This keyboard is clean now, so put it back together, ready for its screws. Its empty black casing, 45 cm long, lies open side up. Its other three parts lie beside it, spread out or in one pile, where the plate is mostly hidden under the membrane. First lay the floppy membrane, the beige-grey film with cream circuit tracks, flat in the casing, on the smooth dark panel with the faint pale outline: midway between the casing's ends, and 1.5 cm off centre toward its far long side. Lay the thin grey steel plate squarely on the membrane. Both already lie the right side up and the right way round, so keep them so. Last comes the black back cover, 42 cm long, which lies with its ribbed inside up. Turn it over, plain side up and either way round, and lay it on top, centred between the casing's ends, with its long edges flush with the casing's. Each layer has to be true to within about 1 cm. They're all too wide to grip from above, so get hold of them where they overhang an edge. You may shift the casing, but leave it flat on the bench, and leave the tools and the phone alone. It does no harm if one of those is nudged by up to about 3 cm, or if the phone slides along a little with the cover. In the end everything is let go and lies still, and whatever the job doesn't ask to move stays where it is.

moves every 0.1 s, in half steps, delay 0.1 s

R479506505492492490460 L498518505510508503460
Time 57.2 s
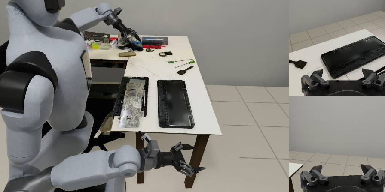C538 R559660352595524520520499402090e398658327 L493624544569562463453500412090e367599519

R458514513486482477460 L495534510518514509460
R443532514482478479460e446458432 L493544511521518512460e507450521
R443536514480478479472e457460437 L491544512523518511460e507444521
R446530515479478478484 L490544514523516511460
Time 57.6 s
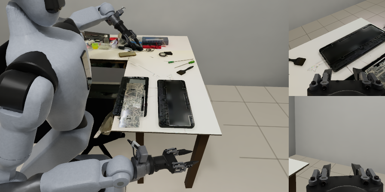C538 R552660354595511529531485406045e391653319 L492630545563569464444508417043e368595522

R444532515482480479493 L492542513523516511464
R445530513482480479500 L494542513523518511479
R445530513481478477500 L491544512521518512494e514456516
R447530512481478477500 L491544512521518512500e514452516
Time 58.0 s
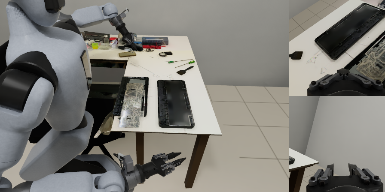C538 R541663358590499543540466415034e386647311 L491638547553579470434517427000e370588525

R447532512482480479500 L489544512521518512500
R445530513482480479500 L492542513523518511500
R445528513481480477500 L493542511523518511500
R446528510481480477500 L494544506522518509500
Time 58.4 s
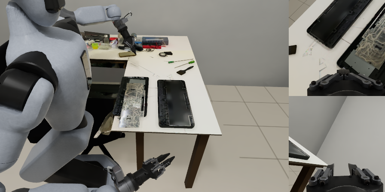C538 R530666362581490557544448427034e386644306 L489647550544587477424522439000e373582527

R448528510483480476500 L494544506520518510500e517472511
R450526509483480476500e581430361 L492544507521518512500e517470511
R447528517479476478500 L492542507523520511500
R436530523478474478500e615418381 L494540506523520511500
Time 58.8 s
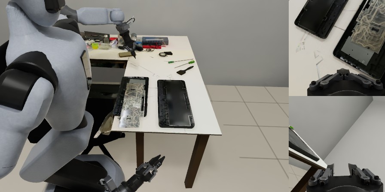C538 R520669364571483568541431440034e394637293 L488656552535593487416525452000e376578529

R437534520480474479500 L492544507521520512500
R442528521481476477500 L493544505521520512500
R448524514481478477500 L491544505521518512500
R449522512483480476500 L493544505520518510500
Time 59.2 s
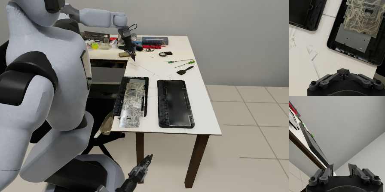C538 R507674369554483582537417459034e409627278 L487664554527596499409525468000e379575531

R449522512483480474500e531488487 L493544505520518510500
R450522513481480475500e536482483 L496548501516516509500
R449522512481478477500 L501552496513514508500e522510509
R450520513483478476500 L504558494508508506500e525514510
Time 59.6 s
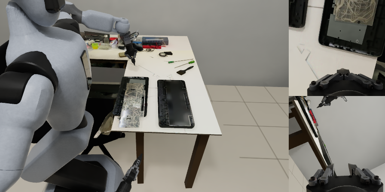C538 R496678372538486591525407475034e415625276 L486673556521597509404523482000e383574533

R451522511483480474500 L514560486
R472512506488488485500e531480485 L510538492
R477510506492490490500e535476484 L503534497
R469510509489486487500 L508536497
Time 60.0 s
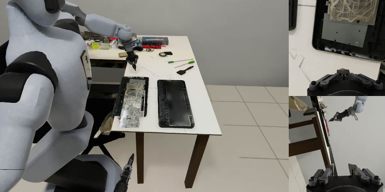C538 R487682374526491596514402487034e418623274 L488683554521597511404522485000e388576535

R467510509489488487500 L506540494
R480504505494492489500 L503528497
R481504507495492491500 L497514499
R483506506495492491500e517490494 L498504501
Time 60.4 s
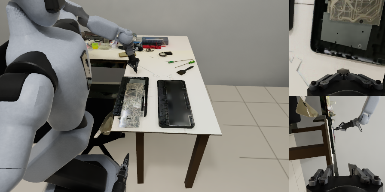C538 R482683376518495598506400494034e421620273 L489688553521597511404522485000e391575536

R485506505495494493500e519488493
R485504505495494493500
R485504505496494495500
R489502504496494495500
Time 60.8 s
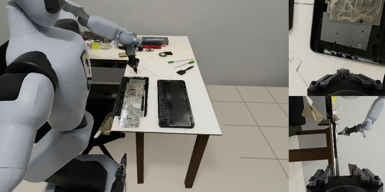C538 R478685377513498599502400498034e423619272 L489689553520597511404522485000e391575536

R489502504495496493500
R491502503496496495500
R492502503
R494502502
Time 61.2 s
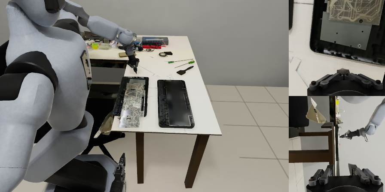C538 R477685377511500599498400500034e423618271 L489689553520597511404522485000e391575536

hold
hold
L501504496
L499508492
L499508492
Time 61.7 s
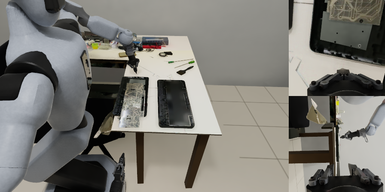C538 R476686377510500599498400500034e423618271 L489689553520597511404522485000e392575536

L500506489
L502506487
L500506487
L499508492
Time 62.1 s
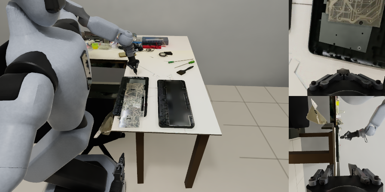C538 R476686377510500599498400500034e423618271 L489691552520597511404522485000e392575536

L501508496
L501508497
L500506500
L498508501
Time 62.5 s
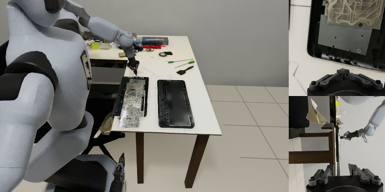C538 R476686377510500599498400500034e423618271 L489692551520597511404522485000e393575536

L500508500
L500508500
L500506500
L498508501e500508500
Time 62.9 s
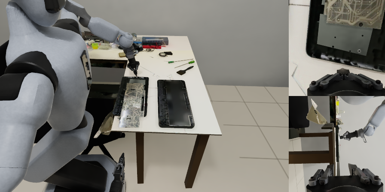C538 R476686377510500599498400500034e423618271 L489693551520597511404522485000e394575537

L500508500
L500500500
L500500500
hold
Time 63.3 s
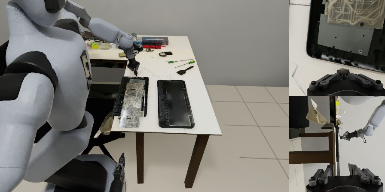C538 R476686377510500599498400500034e423618271 L490694551521597511404522485000e394576537

hold
L499496496
L499492490
L498492477
L501490466
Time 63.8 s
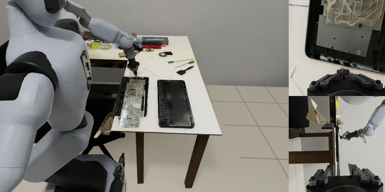C538 R476686377510500599498400500034e423618271 L489694550520597511403521485000e394576537

L502492451
L501496436
L499498426
L494500422
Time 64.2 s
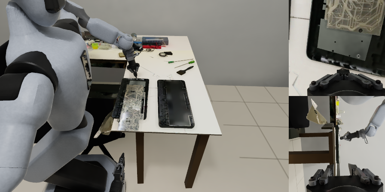C538 R476686377510500599498400500034e423618271 L489692541520597512404522484000e393576536

L493502420
L492502418
L494500447
L497500450
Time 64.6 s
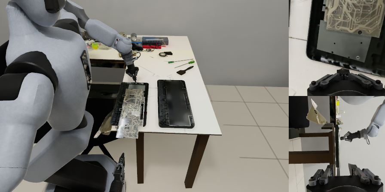C538 R476686377510500599498400500034e423618271 L488693528520597512404522484000e393576536

L498500452
L497500450
L496500457
L496500463
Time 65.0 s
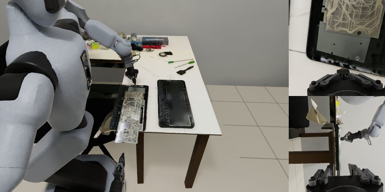C538 R476686377510500599498400500034e423618271 L488693521520597512404522484000e394576537

L496500465
L498500469
L498500477
L496502478
